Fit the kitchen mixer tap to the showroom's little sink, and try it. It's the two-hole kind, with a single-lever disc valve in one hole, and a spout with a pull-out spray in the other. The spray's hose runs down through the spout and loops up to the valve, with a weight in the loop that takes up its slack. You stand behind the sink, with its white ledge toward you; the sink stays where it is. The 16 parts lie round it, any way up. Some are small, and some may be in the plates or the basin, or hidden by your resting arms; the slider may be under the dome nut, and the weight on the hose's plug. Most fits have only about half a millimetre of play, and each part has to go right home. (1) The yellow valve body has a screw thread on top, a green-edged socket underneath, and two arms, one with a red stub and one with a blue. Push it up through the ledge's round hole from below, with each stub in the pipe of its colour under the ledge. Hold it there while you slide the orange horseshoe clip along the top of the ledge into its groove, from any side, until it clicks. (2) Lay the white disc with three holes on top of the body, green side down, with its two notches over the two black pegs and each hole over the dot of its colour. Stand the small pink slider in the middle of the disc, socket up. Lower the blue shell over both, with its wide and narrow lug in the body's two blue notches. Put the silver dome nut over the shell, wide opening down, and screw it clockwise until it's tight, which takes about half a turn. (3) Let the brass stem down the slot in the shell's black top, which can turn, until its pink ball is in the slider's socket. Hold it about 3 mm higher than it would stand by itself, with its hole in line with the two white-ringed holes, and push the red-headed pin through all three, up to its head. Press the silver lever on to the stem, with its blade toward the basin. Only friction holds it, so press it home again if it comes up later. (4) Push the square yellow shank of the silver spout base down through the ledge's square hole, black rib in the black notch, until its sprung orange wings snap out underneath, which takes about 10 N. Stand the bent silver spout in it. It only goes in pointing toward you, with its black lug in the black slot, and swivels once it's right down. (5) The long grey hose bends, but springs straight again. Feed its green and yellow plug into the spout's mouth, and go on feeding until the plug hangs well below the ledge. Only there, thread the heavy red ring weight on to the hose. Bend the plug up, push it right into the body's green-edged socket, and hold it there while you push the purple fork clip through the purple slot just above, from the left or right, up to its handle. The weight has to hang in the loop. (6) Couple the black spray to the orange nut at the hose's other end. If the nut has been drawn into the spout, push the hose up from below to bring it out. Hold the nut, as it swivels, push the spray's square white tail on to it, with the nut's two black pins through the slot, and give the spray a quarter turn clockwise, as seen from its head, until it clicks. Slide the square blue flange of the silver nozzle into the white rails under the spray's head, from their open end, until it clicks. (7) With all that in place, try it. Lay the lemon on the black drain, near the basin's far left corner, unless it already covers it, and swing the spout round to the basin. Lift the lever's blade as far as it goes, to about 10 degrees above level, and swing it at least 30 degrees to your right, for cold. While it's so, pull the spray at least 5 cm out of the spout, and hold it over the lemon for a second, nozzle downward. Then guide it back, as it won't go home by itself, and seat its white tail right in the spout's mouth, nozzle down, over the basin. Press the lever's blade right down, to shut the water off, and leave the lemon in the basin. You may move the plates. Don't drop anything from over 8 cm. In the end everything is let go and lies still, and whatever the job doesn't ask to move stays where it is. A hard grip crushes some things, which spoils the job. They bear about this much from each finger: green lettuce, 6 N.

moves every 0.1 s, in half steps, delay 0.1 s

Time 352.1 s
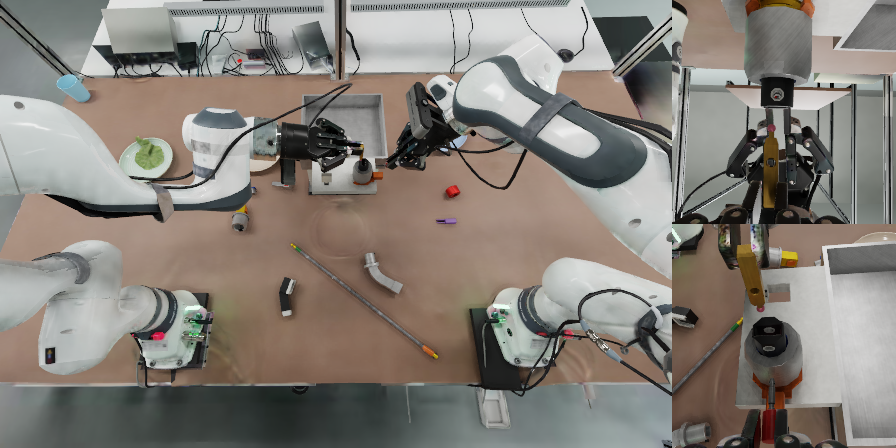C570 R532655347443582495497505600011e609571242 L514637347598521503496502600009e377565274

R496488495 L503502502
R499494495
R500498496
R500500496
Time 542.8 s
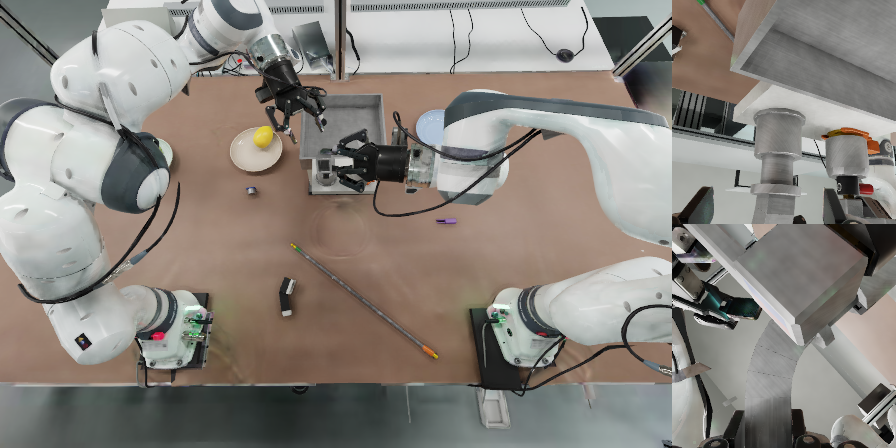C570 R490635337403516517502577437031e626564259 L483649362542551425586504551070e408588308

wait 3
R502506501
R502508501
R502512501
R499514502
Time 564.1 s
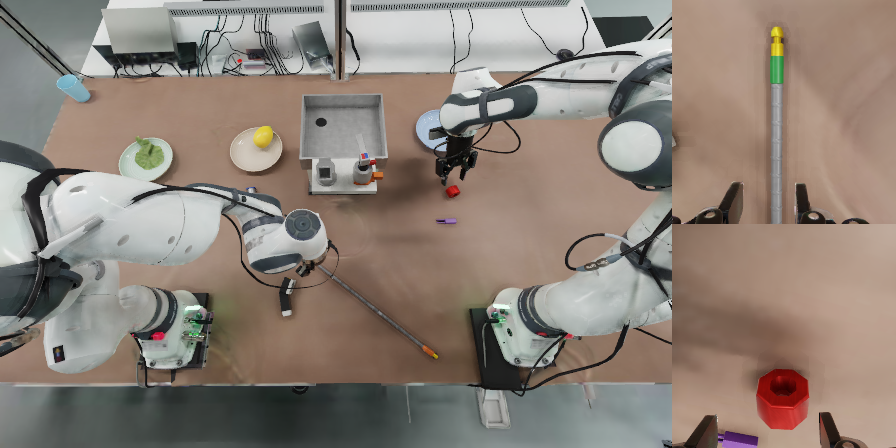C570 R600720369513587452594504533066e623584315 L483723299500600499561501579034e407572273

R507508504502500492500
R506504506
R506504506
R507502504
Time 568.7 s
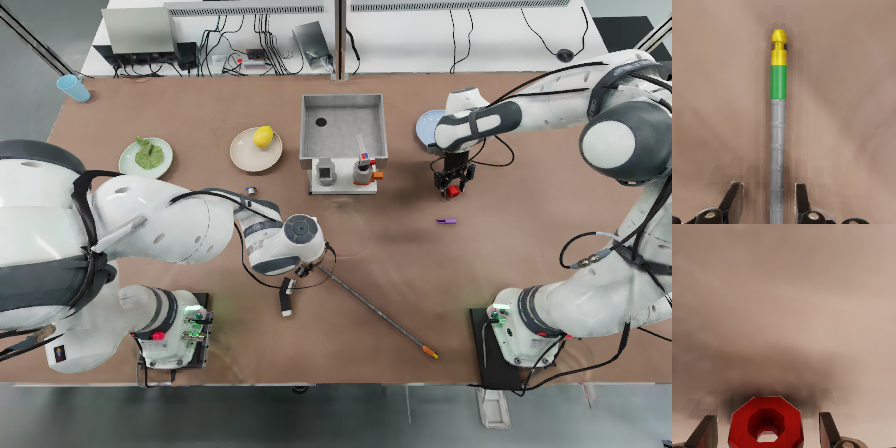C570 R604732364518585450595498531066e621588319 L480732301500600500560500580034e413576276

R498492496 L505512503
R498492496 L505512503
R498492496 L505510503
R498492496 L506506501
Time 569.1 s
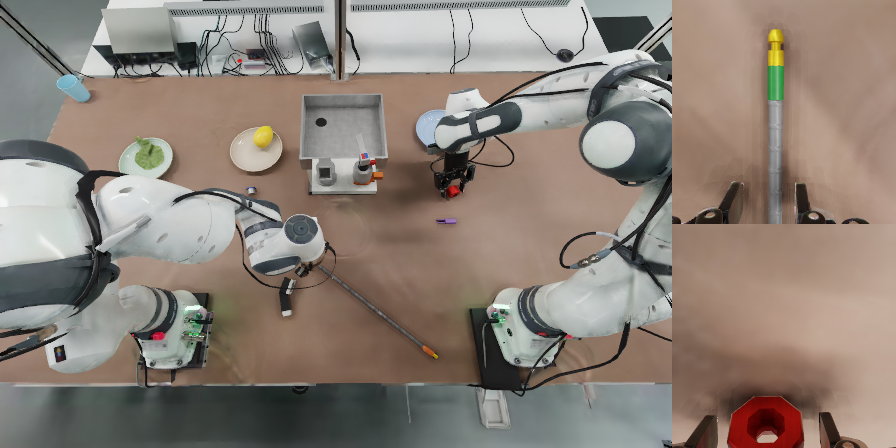C570 R604733364518585450595498531066e621588319 L480733301500600500561500579034e414576276

R498492496 L504502500
R498492496
R498492496
R498492496 L499496497
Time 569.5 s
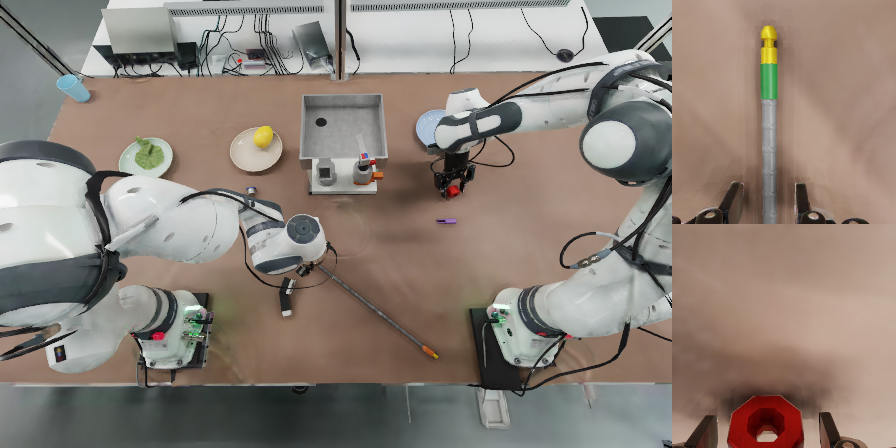C570 R604733364518585450595498531066e621588319 L481734301500600500562500579034e415577276

R497494498 L499496497
R498498499 L499496497
L499498497
hold
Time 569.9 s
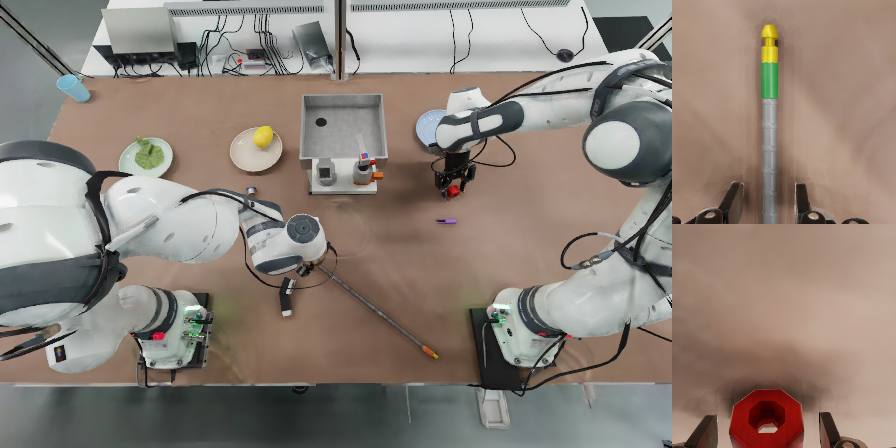C570 R604732363517585450595498530066e621587318 L481734301500600499561501579034e415577276

hold
hold
hold
hold
hold
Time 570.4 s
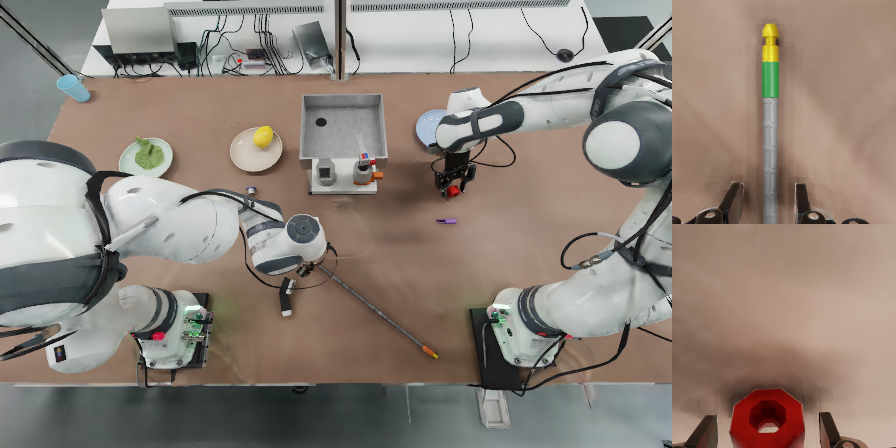C570 R604732363517585450595499530066e621587318 L481734301500600499561501579034e415577276

hold
hold
hold
hold
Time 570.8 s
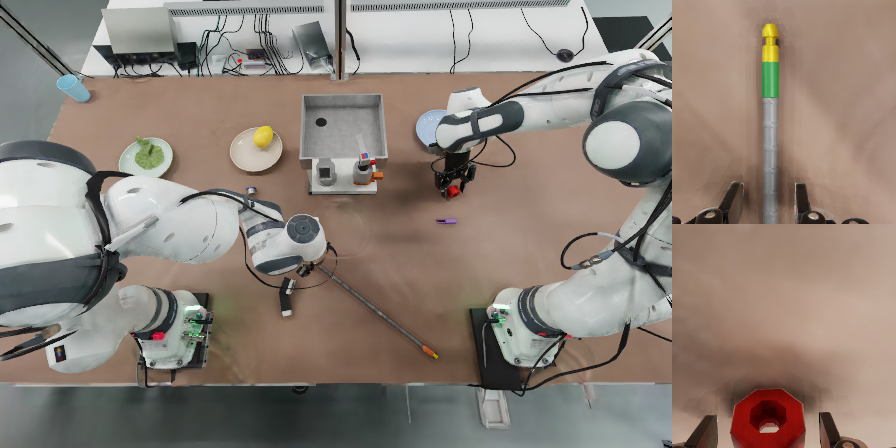C570 R604732363517585450595499530066e621587318 L481734301500600499561501579034e415577276

hold
hold
hold
hold
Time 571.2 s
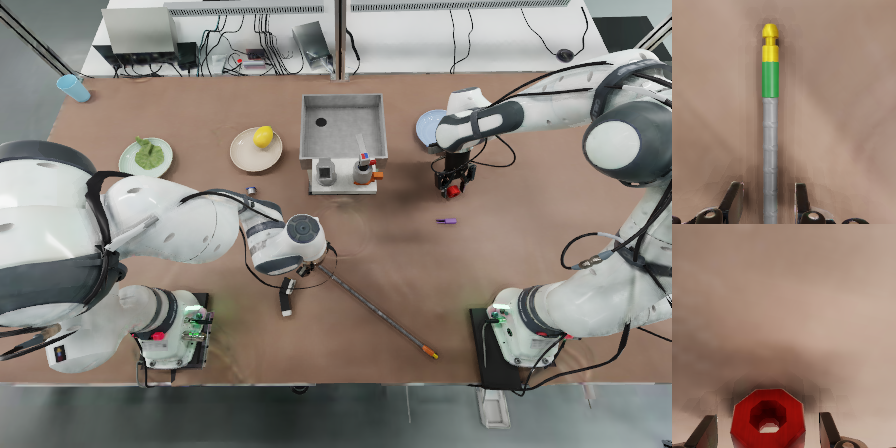C570 R604732363517585450595499530066e621587318 L481734301500600499561501579034e415577276

hold
hold
hold
hold
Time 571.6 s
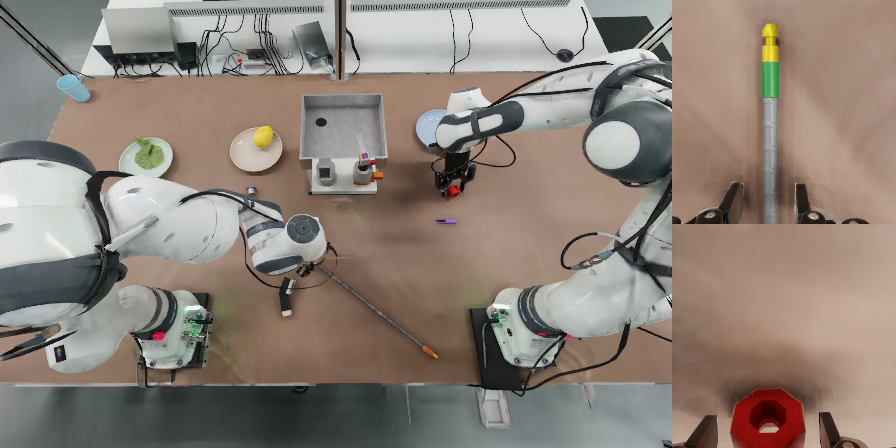C570 R604732363517585450595499530066e621587318 L481734301500600499561501579034e415577276

L498496499
L498494499
L498494499
L498494499
L498494499
L498496499
L498496499
L497498498
L497498498
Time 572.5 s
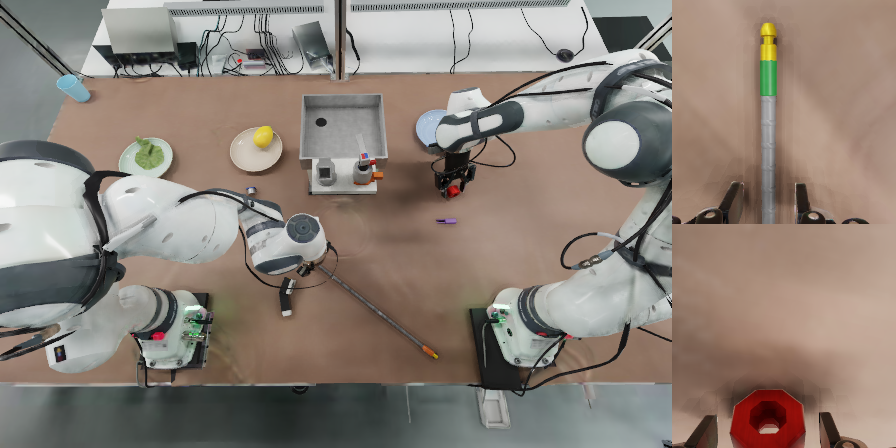C570 R604732363517585450595499530066e621587318 L482733301500600499561500579034e415577276

L497498498
L497498498
L497498498
L497500498
L495500497
L495500497
L495500497
L495500497
L495500497
L494500499
L496500500
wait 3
R498500499498502499460 L497498501499500502466
R498500499498502499460 L497498501499500502466
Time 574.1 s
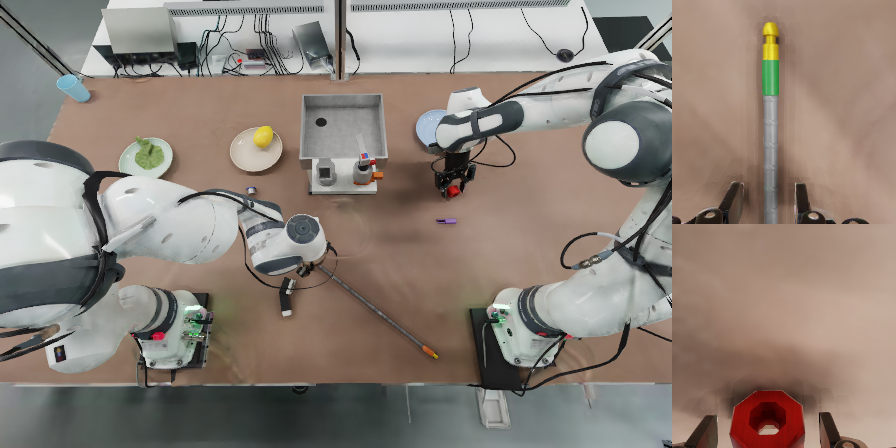C570 R604732363516585450595499530066e621587318 L481733301500600499561500579033e415577276

R498500499498502499460 L499498502500500500468
R501498498498500499460 L502500501500500500483
R501498498498500499460 L501500503500500500491
R501498498498500499460 L499500502500500500491
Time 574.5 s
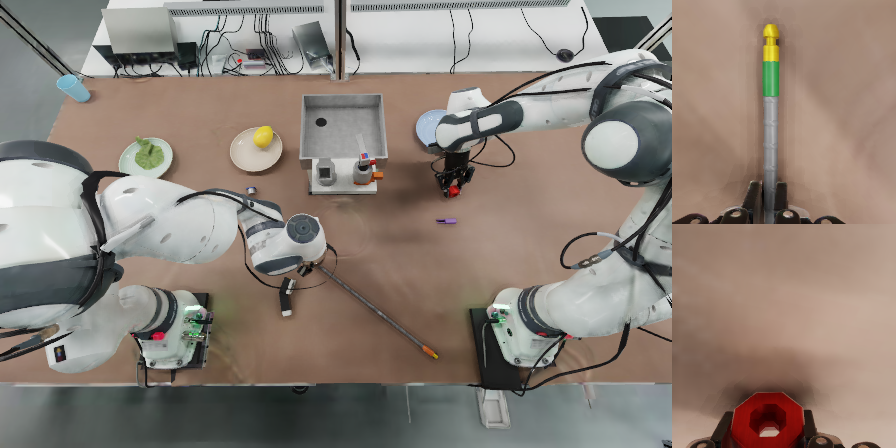C570 R603732364516585450595499530043e621587319 L481733301500600499561501579009e414577276

R501498498498500499460 L499500502500500500491
hold
hold
hold
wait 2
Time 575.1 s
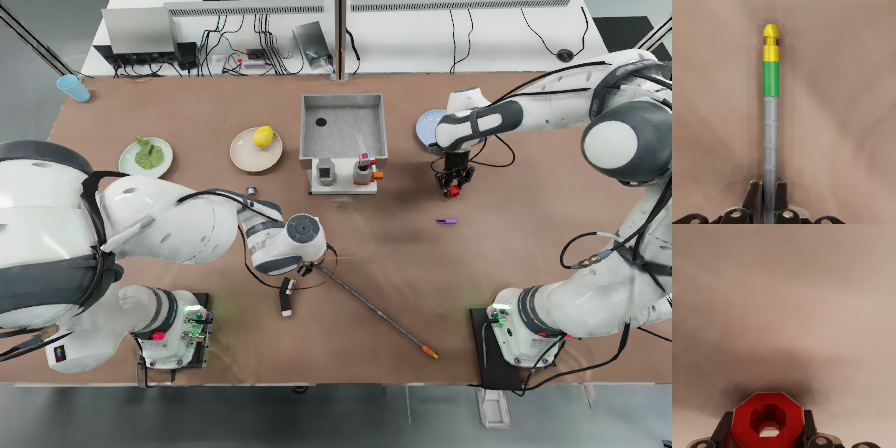C570 R603732364516585450595499530043e621587319 L481733301500600499561501579009e414577276

hold
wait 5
L499478502
L499456502
L496428502498504499491
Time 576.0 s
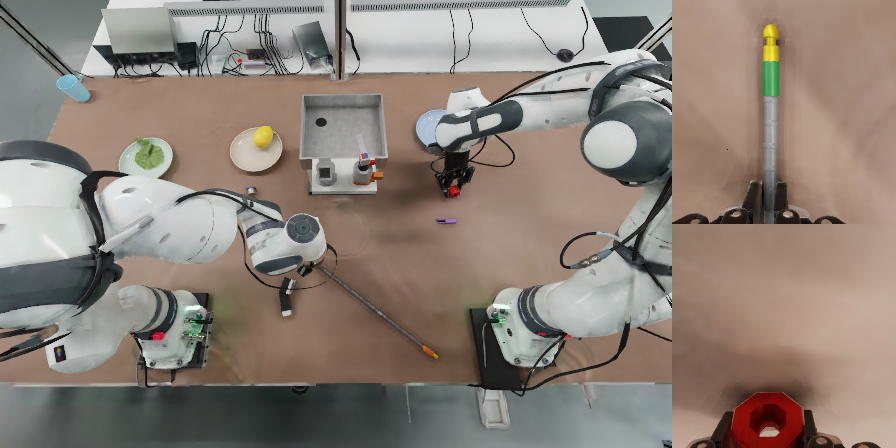C570 R603732363516585449595499530043e621587319 L481733301500600499561501579009e413576276

L493408503497506498491
L489396503496506495491
L489418503498506496491
L486420501496508495491
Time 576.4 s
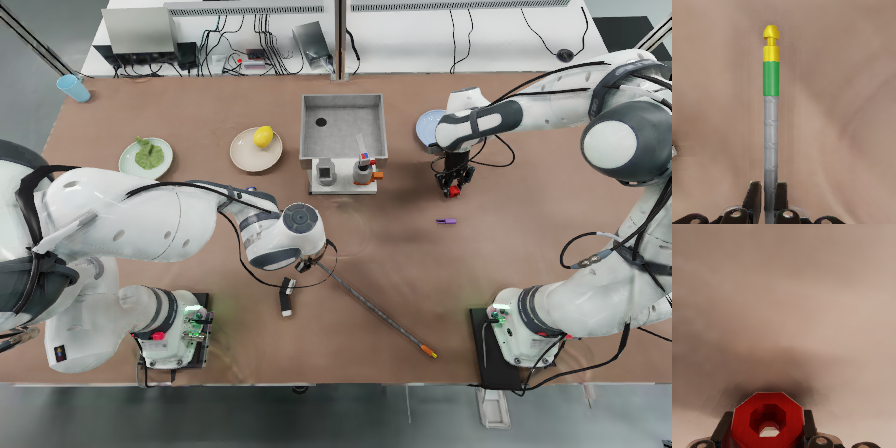C570 R603732363516585449595499530043e621587319 L481720301500600497563502577009e404571273

L486420501491510495491
L486412501490514494491
L491428504491512495491
L493422503492512493491
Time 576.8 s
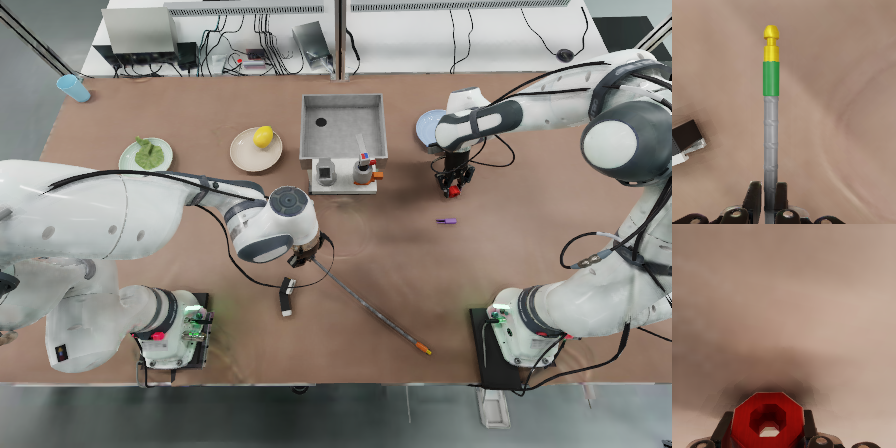C570 R603732363516585449595499530043e621587319 L479710301502600493567504574009e394567271

L495418501491512495491
L496410502490514494491
L499426506492512493491
L504420512492512493491
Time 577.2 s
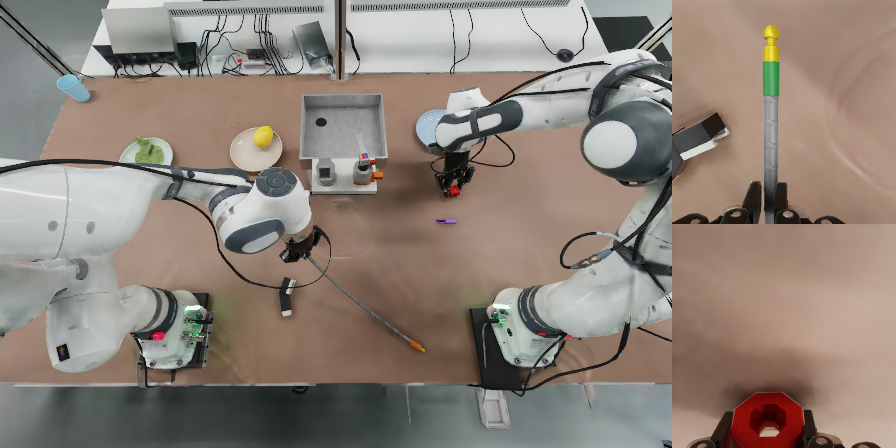C570 R603732363516585449595499530043e621587319 L477697299504599487573506568009e383565268

L506414513490514494491
L509404512488516493491
L513420517491512495491
L515418518492512493491
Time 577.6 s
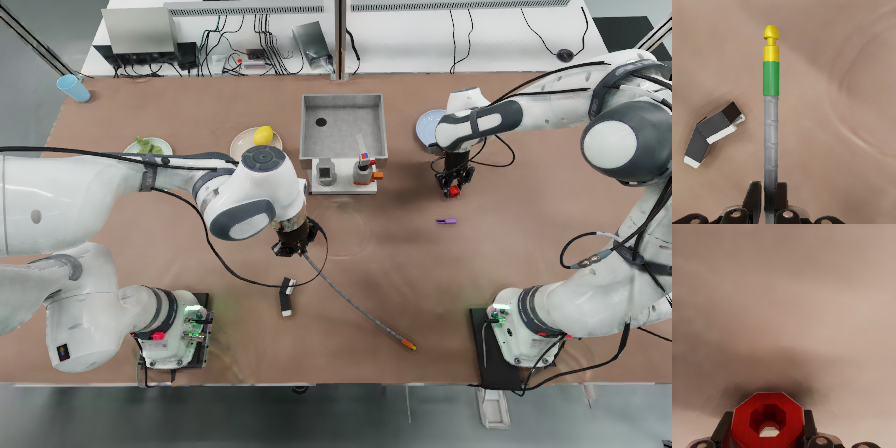C570 R603732363516585449595499530043e621587319 L476685299506598480579508561009e375564265

L514414515490512494491
L515406514488514493491
L516422516491512495491
L517418517491512495491
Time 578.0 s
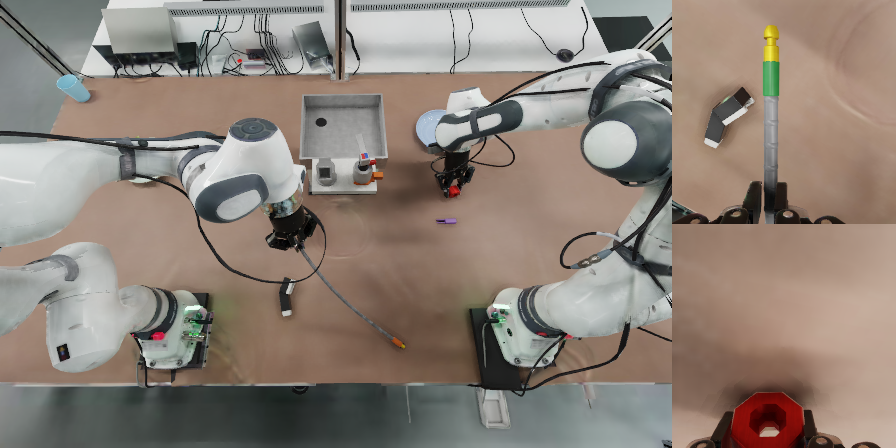C570 R603732363516585449595499530043e621587319 L476673298507596473584508554009e370564264

L519414516490514494491
L521406515488516493491
L522422518491512495491
L524420519491512495491e521500503
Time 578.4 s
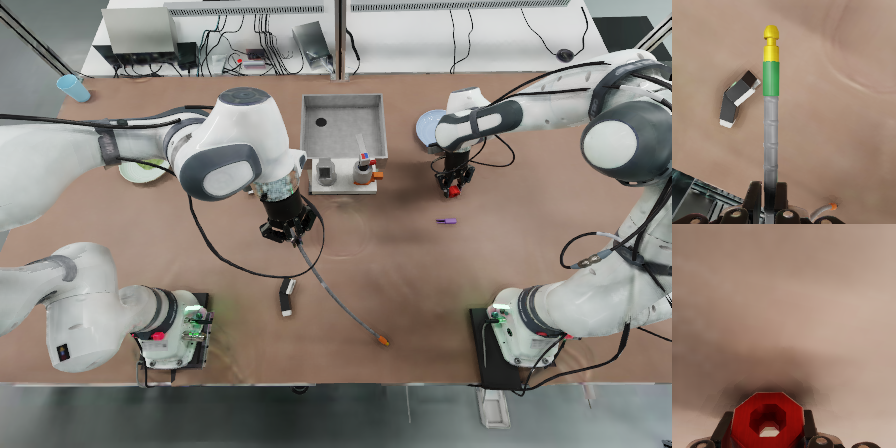C570 R603732363516585449595499530043e621587319 L476661298508594466589508546009e368564264

L526418515490514494491e529498506
L527408516487516495491
L525428520492512498491
L532428521492512498491
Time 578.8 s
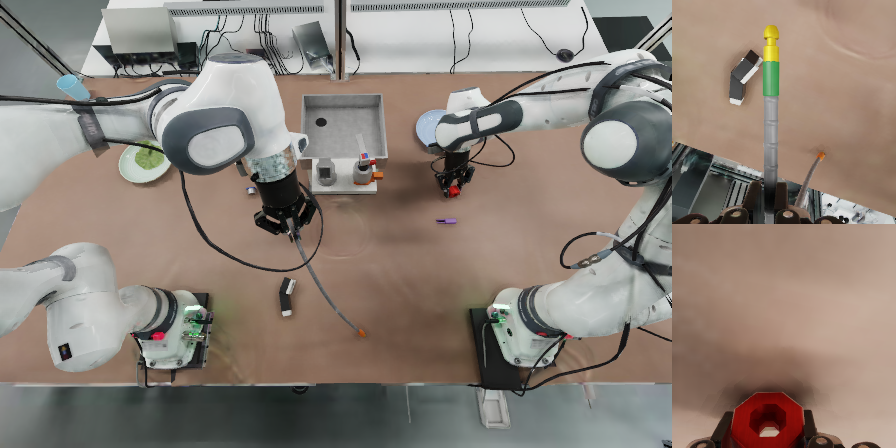C570 R603732363516585449595499530043e621587319 L477648296509591459593507537009e367564264

L537426520490514497491
L542418520488518497491
L539438528489512498491
L546438532489514498491
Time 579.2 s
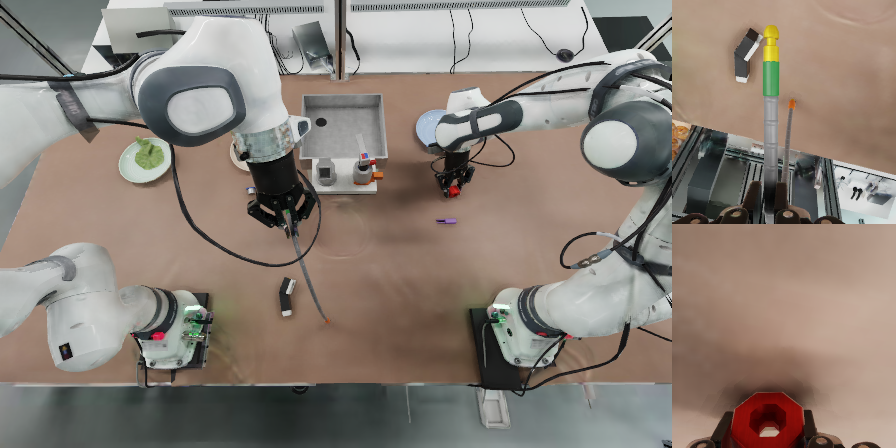C570 R603732363516585449595499530043e621587319 L478634294509588453596505527009e368564265

L550438530487516499491
L554428527487518499491
L551446531490512501491
L556444531491514499491
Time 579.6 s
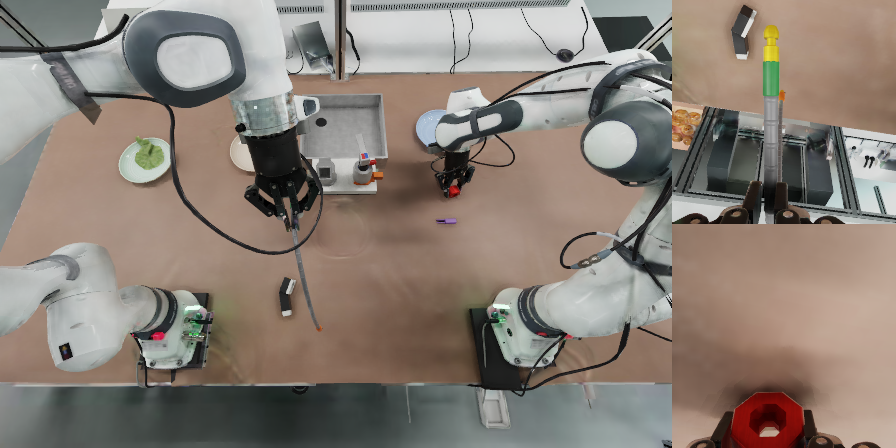C570 R603732363516585449595499530043e621587319 L480622293508583445599502517009e373564267

L561442527488516500491
L555456528490514501491
L558466535492512502491
L559474538492512502491
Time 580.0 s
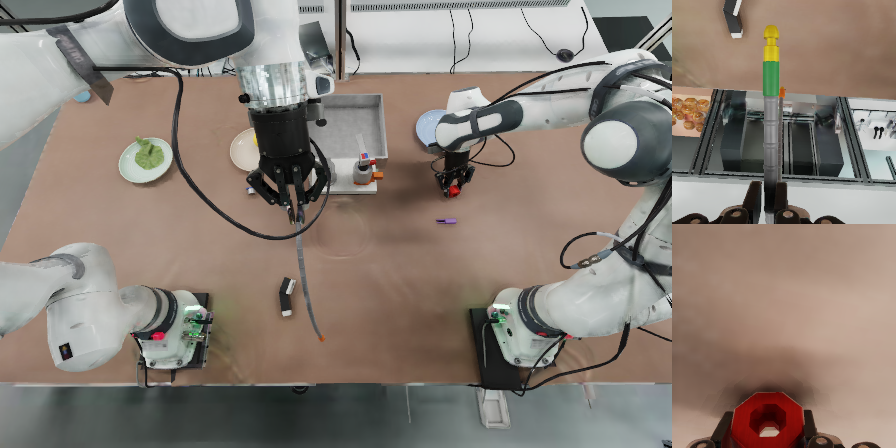C570 R603732363516585449595499530043e621587319 L484612292505579439600499508009e380565271

L557490546493510503491
L553504555496508502491
L546520560
L538528558
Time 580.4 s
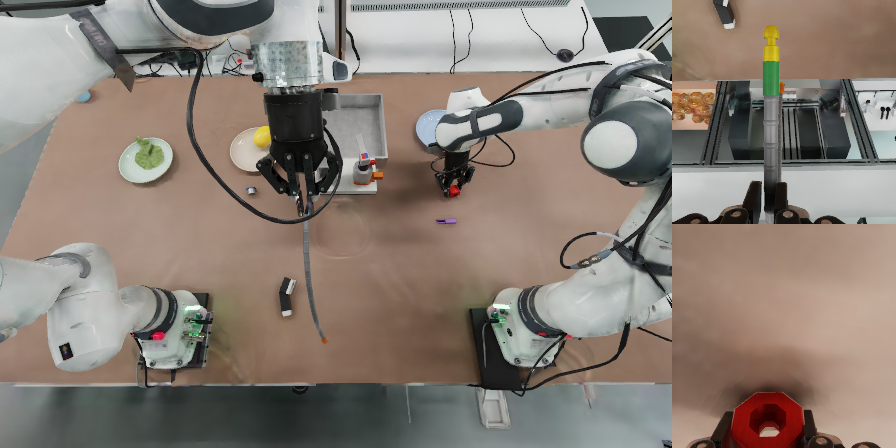C570 R603732363516585449596499530043e621587319 L488608294503576435600497500009e388566274

L532530552500498507491
L528528547500496507491
L525526543500496507491
L525526540503496507491
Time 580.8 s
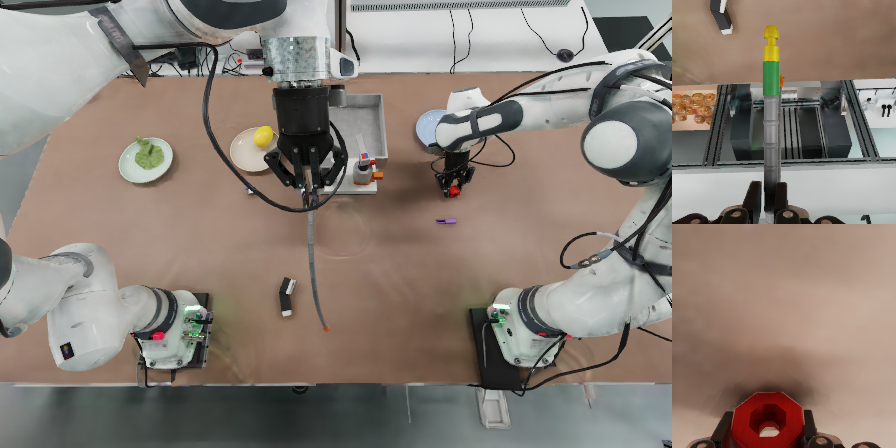C570 R603732363516585449596499530043e621587319 L489609297502575434600496499009e391567276

L524524538503496507491
L523524535503496507491
R500478500 L523522535502496508491
R498458499 L523522535502496508491
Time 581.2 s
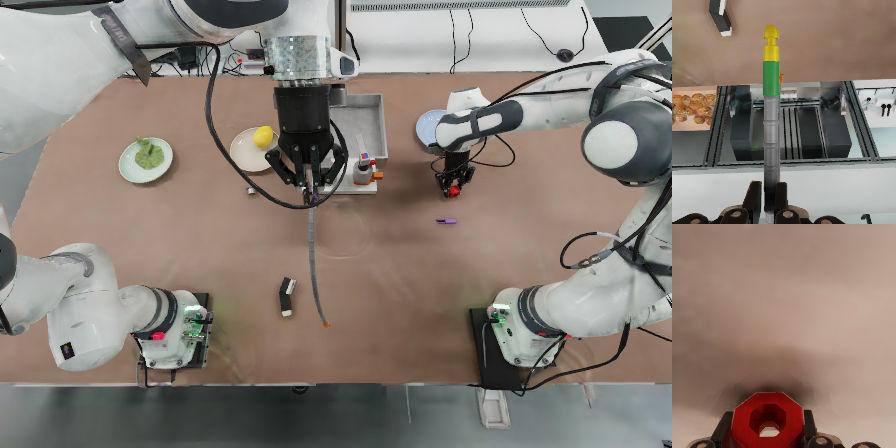C570 R603732363516585449596499530043e621587318 L489610298502575434600496499009e392568277

R486434492508500502490 L524522533502496508491
R473418486516500505490 L524522533503496507491
R464412478521500508490 L524522531503496507491
R445424467531500511490 L524522531503494507491
